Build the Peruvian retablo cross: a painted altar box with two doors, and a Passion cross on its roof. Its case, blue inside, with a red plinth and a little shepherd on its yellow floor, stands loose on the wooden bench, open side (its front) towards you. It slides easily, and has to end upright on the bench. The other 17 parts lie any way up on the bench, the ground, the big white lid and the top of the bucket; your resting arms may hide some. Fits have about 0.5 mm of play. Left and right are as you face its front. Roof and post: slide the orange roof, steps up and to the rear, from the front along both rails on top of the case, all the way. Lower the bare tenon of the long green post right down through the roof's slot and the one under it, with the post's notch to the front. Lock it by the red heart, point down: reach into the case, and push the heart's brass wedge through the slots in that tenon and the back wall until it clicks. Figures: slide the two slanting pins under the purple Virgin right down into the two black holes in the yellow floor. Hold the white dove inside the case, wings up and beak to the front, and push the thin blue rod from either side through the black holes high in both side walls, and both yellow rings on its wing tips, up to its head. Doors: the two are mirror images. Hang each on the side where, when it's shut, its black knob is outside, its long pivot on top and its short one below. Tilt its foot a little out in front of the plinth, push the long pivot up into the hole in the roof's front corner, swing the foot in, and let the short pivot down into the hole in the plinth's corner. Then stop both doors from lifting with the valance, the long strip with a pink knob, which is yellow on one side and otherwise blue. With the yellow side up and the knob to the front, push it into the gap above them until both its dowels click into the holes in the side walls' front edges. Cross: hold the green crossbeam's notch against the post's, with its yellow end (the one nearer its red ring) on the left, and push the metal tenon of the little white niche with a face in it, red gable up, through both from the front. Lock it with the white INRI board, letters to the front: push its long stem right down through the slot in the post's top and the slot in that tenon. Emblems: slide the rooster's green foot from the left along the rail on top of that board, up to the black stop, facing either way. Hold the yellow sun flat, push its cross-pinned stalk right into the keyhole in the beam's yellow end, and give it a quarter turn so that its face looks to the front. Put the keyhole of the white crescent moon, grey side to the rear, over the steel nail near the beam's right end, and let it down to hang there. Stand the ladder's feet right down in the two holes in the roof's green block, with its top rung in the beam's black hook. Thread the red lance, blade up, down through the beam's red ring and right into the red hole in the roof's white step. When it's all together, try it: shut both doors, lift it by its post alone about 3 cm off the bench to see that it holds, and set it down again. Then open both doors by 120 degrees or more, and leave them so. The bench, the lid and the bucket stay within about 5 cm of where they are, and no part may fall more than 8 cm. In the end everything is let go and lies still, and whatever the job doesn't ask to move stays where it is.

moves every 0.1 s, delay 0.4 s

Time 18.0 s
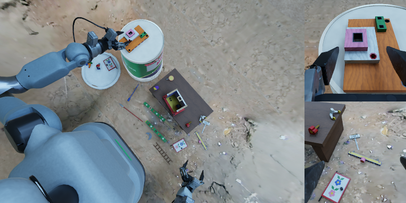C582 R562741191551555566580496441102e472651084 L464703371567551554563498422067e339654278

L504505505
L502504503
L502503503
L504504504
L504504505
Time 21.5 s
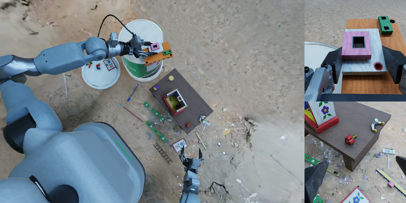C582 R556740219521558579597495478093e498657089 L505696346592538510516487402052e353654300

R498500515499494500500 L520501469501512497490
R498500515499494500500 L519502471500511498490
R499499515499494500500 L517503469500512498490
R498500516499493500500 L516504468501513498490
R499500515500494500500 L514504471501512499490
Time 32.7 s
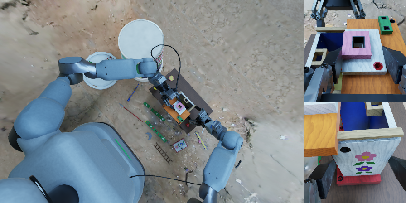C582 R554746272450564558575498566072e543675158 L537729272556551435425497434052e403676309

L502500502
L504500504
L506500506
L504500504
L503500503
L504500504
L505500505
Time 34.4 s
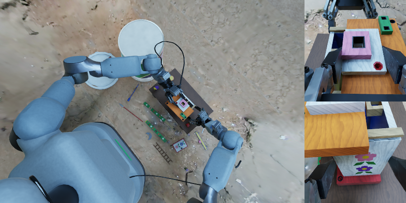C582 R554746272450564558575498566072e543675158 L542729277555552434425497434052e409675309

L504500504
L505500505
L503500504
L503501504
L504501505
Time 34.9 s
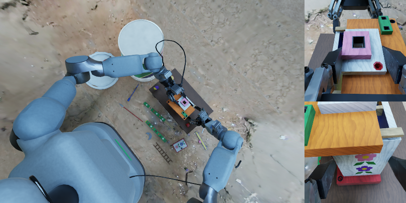C582 R554746272450564559575498566072e543675158 L544729279555552434425497434052e412675310

L505501505
L503500503
L503500503
L504501504
L505501506
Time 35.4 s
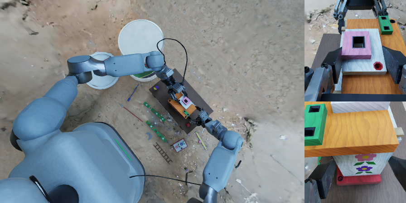C582 R555746272450564559575498566072e543675158 L546729281555552435425497434052e414675310

L503501504
L501500502
L501500501
L501501502
L502501502
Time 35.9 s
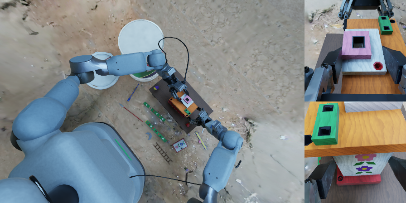C582 R555746272450564559575498566072e543675158 L548729283555552435425497434052e416675310

L501501502
L502500502
L501500502
L501501502
L501501502
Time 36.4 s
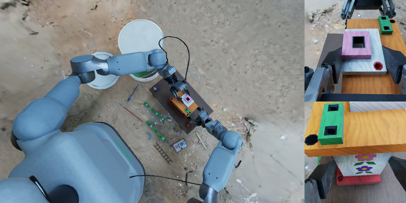C582 R555746272450564559575498566072e543675158 L549729283555551434425497434052e417675310

L501501502
L500501502
L500501502
L500501502
L500501502
L500501502
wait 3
R499500500500500500521 L500500501500500500514
R500500500500500500521 L500500500500500501513
R498498501500500501516 L499500500500500501511
R496497502501500501505
R497495501 L494495503
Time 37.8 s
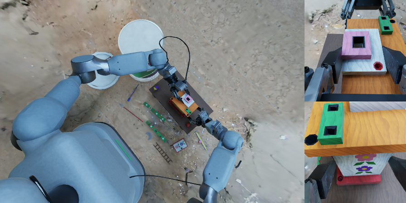C582 R555747272451565558575498566076e543675157 L549729283555551434425497434052e418675310

R498492500 L488491509
R500489499e507491496 L481482511
R501488498e508490495 L478475508
R502490497 L476471501
R499490499 L476471497500500500500
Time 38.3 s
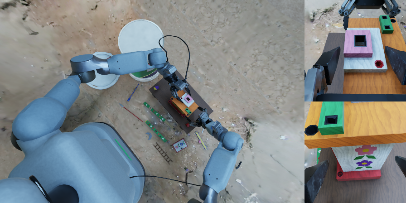C582 R556747271452565558576498565092e543674156 L547728286555552435425497434063e415673311

R498491500 L477473495
R500489500 L476474493
R501488499e507490497 L473475492500500500500
R502487498e508489496 L472476493
R500492499 L468483491500500500500
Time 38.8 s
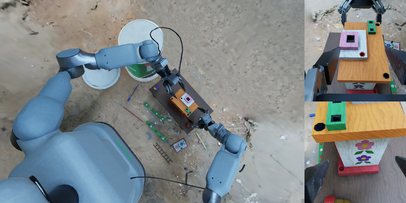C582 R558745268452565558576498565092e545671154 L536715289556553436426496433063e403668315

R496494503 L465489491e462490495
R494495504 L468494491500500500500e467491494
R495495504 L470503491500499500500
R495495504e505494501 L468513491
R496497503e505493501 L469517491
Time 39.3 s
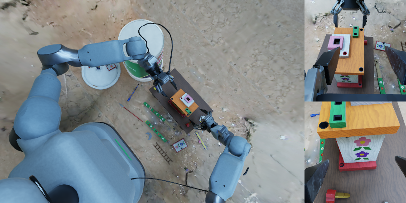C582 R561742266452565559576498565092e547668152 L522706288557553437427497431063e388662316

R499498501 L475520493500500501500
R498497502 L477525494
R498497502 L476529493
R498497502 L478532494499499501500
R498497502 L479535495
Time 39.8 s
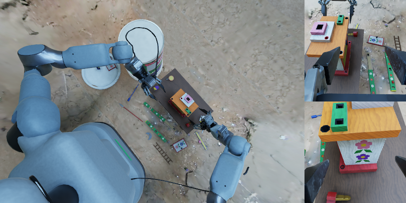C582 R560742267451565559576498565092e548667152 L508711286559553439429498430063e374657313

R498497502 L479536494
R498497502e505494501 L487522496
R498498502e505493501 L489522496
L488527495
L483536494499499502500e496513488
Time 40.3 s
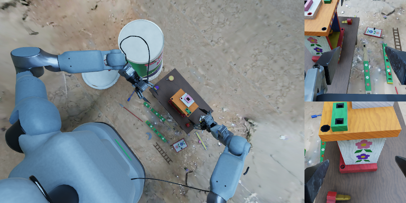C582 R560741267451565559576498565092e549666152 L499727284560553440430498429063e368657310

L488523495e496510491
L490521497
L490527499
L485536495
L489523495
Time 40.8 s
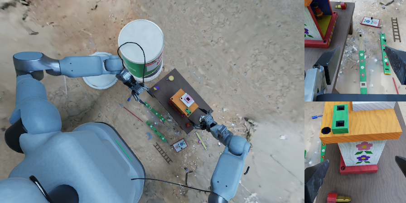C582 R559741267451564559576498565092e550665152 L493740283559554440430496428063e367660307

Re504494500 L490522496
Re504494500 L490528496500500500500
R501501498 L486537494
L489523495
L490522497
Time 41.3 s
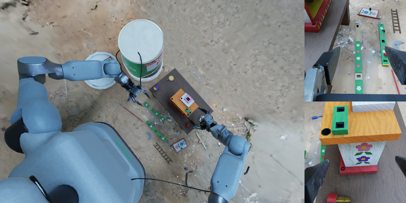C582 R559741267451564559576498565092e550665152 L489751283560554440431497428063e367664304

L489529497
L487534495500499501500
L490523496
L492518496e503511491
L494517497e504512490
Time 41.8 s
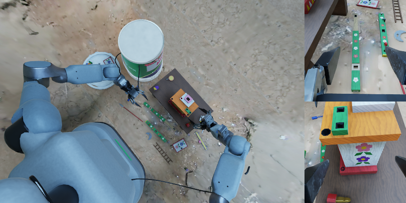C582 R559741267451564559576498565092e551663152 L484765282560554441431498428063e369670300

L493517497
Re503495501 L494513499
Re504494501 L495511498
L496508497
L496507496
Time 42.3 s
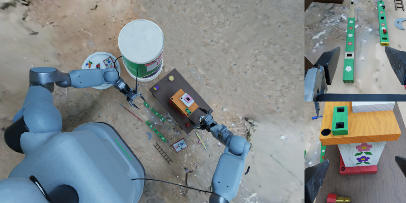C582 R559741267451564559576498565092e551663152 L481776281561554442432498427063e371675297

L497507496
L497507496
L497507496
L497505496
L498502496
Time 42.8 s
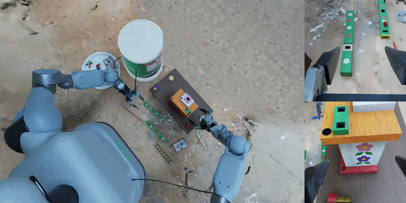C582 R559741267451564559575498566092e552662152 L479780282561554442432498427063e372677295

L499500496
L499500496
L499500496
L499500496
L499500495
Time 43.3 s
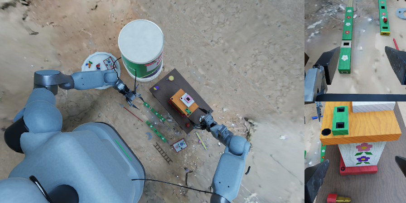C582 R559741267451564559576498565092e552662152 L479782282561555442432498426063e373678295

L499500495
L499500497
L499500497
L499500497
L499500497
L499500497
L500500498
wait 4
L505499485
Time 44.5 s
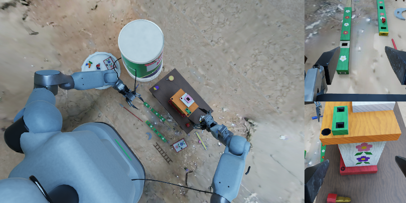C582 R559741267451564559576498565092e552662152 L478782281560554442432498427063e373678294

L509499471
L510497464
L518499470
L526502476
L526502482
L528504490
L531508497
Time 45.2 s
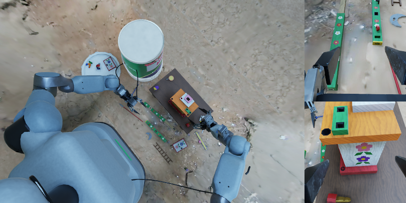C582 R559741267451564559576498565092e552662152 L482783270560555442432497427063e374680292

L532508499
L519507501
L514506503
L514507503
L516505502
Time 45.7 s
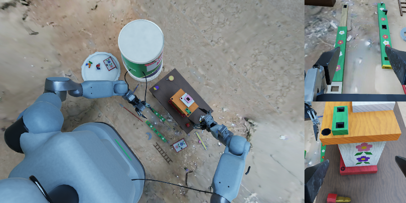C582 R559741267451564559576498565092e552662152 L498785264560554441431498427063e382686289

L513505502
L509505503
L508503502
L506503502
L506503501
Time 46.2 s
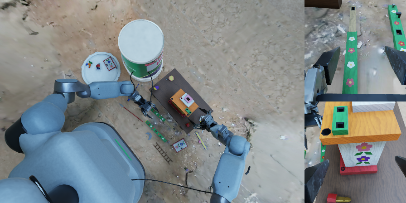C582 R559741267451564559576498565092e552662152 L505788264560554441431498427063e390690288

L506503501
L507502501
L505501501
hold
hold
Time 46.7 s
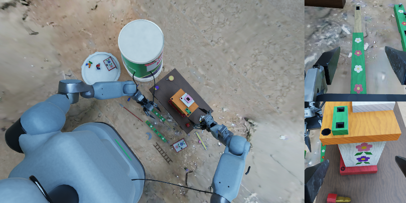C582 R559741267451564559576498565092e552662152 L508789264560554441432497427063e393691287

hold
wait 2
L504509496500501500472
L508516493500501500472
L509516492499500501481
L504510498500499501495
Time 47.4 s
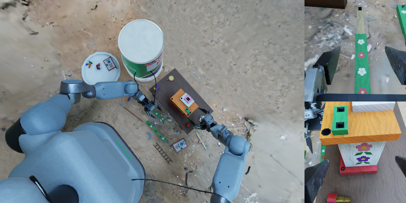C582 R559741267451564559576498565092e552662152 L510789265560554441432497427063e396692287

L503507499
L505507497
L506507495
L505505497
L503504499
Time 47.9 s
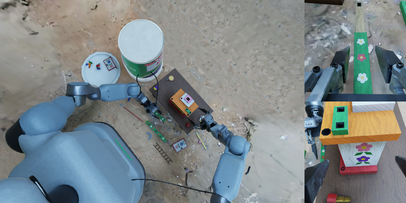C582 R559741267451564559576498565092e552662152 L513795262559554441431497428036e402694284

L504503498
L505503497
L505504497
L504503498
L502501500
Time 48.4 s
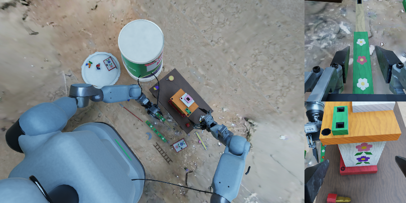C582 R559741267451564559576498565092e552662152 L515797260559555441431497428036e405695283

hold
hold
hold
L501500501500500500464
L501500501500500500464
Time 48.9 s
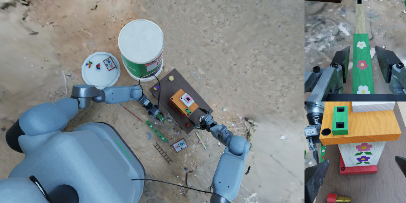C582 R559741267451564559576498565092e552662152 L516799258559554441431497428036e407695282

L501500501500500500476
L500500499500500499479
L500500499500500499479
L500501499500500500479
hold
R504491496502501502509 L499490499
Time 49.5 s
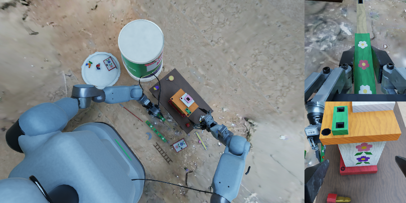C582 R559741267451564559576498565092e552662152 L517798259560554441431497428022e407695282

R509483492505502503509 L499480499
R512481490506503503507 L499469498502502499490
R509483491505502504500 L499463497504504499490
R504489494503501503500 L501470496503503499490
R505491496503502502500 L500470495505504498490
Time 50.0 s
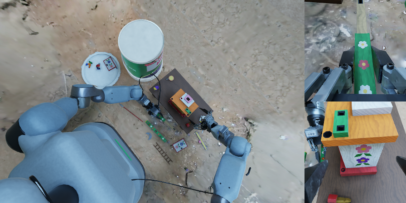C582 R561738266450562561576498565096e552661151 L516797259559555441431497428022e405695283

R505489496504502502500 L495467494508506499490
R505489496504502502500 L496464494508507499490
R504489497504502503500 L497462490508508499490
R503490498504501503500 L495462490509508499490
R505491498504502502500 L496461492509508498490
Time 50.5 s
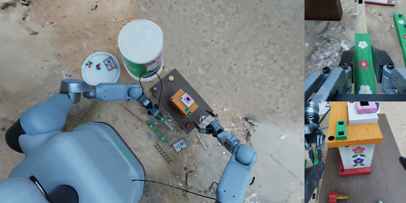C582 R565730263450553568579496561100e551660145 L514781258555561443426504433022e394690289

R505491499504503503500e501496495 L496461491509509499490
R504491500504503503500e501496496 L496461492510509499490e494490510
R503494500504502502500 L498463493509508499490e496492508
R502494501504502502500 L499463494509508499490
R500495502504503503500 L499461497511508499490
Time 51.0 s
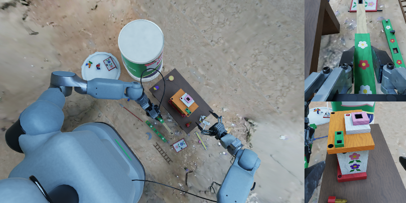C582 R568724262451545575582496557100e550660143 L511764255547570447418513445022e387683297

R500495503504503502500 L499466495509507499490
R497496503504503502500 L499466494509509499490
R496495504505503503500 L498465497511510499490
R495498503504502502500 L501468498509507498490
R494499503505503502500 L501469498510508499490
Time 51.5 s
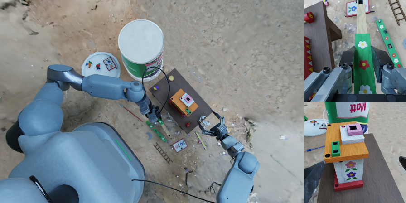C582 R569721263453538580585495553100e550661141 L510747252541579454411522460022e388678303

R492496504506503503500 L500467500512510500490
R493499502503502502500 L505471499508507499490
R491499503504503502500 L506472499509508499490
R488499504506504503500 L505469502513510500490
R489502501503502502500 L507474500508507499490
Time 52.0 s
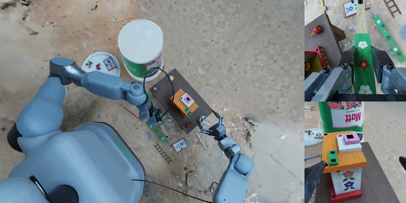C582 R567719265456528585588494547100e547663138 L509732252534587465406528479022e395674309

R489501502504503502500 L507476501508508499490
R487499504506504502500 L507473506513510500490
R486503501503502502500 L515465507515512498490e544468520
R494501500 L515468509515512499490e545460521
L517471514515512500490
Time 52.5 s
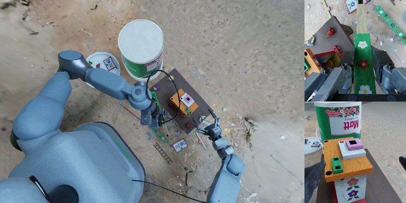C582 R564718267461520590591493541100e544665135 L511720253529593476404529497022e409667315

L519473515515511500490
L522475518515511500490e538452512
L523477519515511500490e535444511
L525479523516511499490
L525481523516511500490
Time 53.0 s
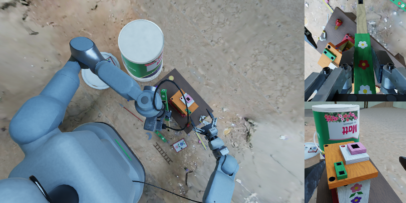C582 R561719268463517591592493539100e542667133 L518706257527596493407528522022e427654322

L515489514509506500490e517463501
L516489515509506500490
L521487521513508501490
L518489514509506500490
L518491515508506500490e511466497
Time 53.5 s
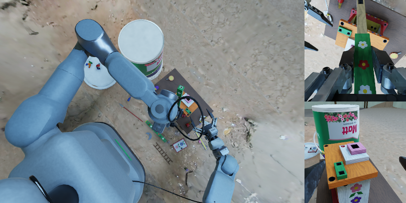C582 R561719268463517591592493539100e542667133 L530695266529595513414520547022e444631324

L522490520511508500490e514458495
L519488519510506499490
L516492515508505500490
L516494514508506500490e510473492
L516494513508505500490e510468491
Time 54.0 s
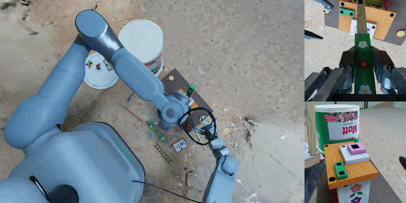C582 R561719268463517591592493539100e542667133 L540690274531591526422509562022e451617323

L510495512506503500490
L508499508504503500490
L508501508504503500490e506479493
L508502506504503500490e507474490
L506499507504501500490
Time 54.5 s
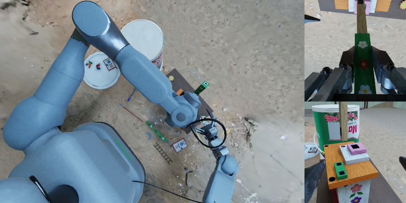C582 R561719268463517591592493539100e542667133 L546687280534588534427501569022e455605319

L502503504
L501506501
L500508501e503488495
L500508500e504486494
L501503503
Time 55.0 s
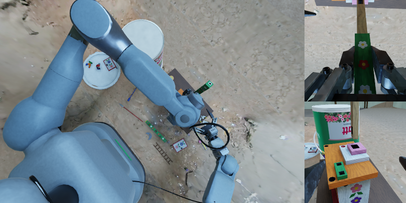C582 R561719268463517591592493539100e542667133 L550688283535585538430497572022e458598316

L500502501
hold
hold
hold
L501503499
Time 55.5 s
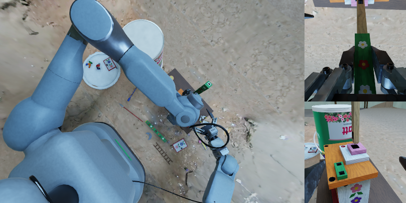C582 R561719268463517591592493539100e542667133 L550690283535585538430497571022e459595315

L501505498499501501490
L501504499
hold
hold
hold
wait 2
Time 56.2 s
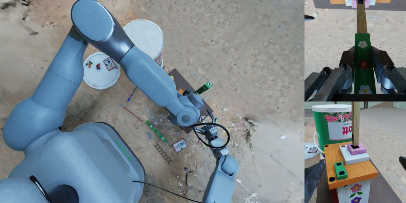C582 R561719268463517591592493539100e542667133 L550691283535586537431497572022e459596315

hold
L500501500
L500503500
L500503501
L500503501
L500503501e502493497
L500503501e502492496
L500501501
L500502501
hold
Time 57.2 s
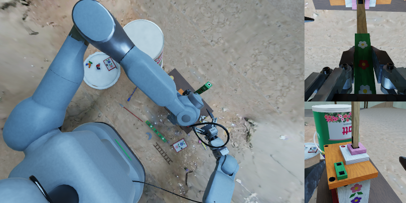C582 R561719268463517591592493539100e542667133 L550693283535586537431497572022e459596315

hold
hold
hold
L500502500
L500505500
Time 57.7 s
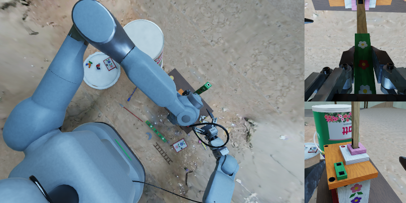C582 R561719268463517591592493539100e542667133 L550694283535586537431497572022e460595314

L500507500
L500505500
L500505500
L500506500
L500507500
L500504500
L500504500501499499490
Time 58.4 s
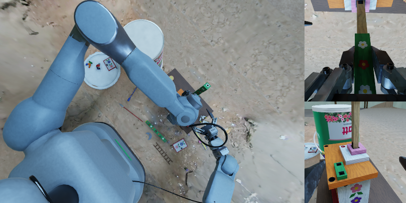C582 R561719268463517591592493539100e542667133 L550697283535586537431497572022e460596314

L500506500
L499508499
L499505500
L500502500
L500502500
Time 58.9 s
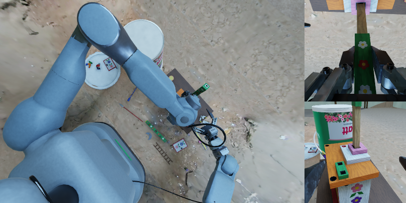C582 R561719268463517591592493539100e542667133 L550700283535585538430497571022e461597314

L500503500
L500503500
L500502500
L500502500
L500504500
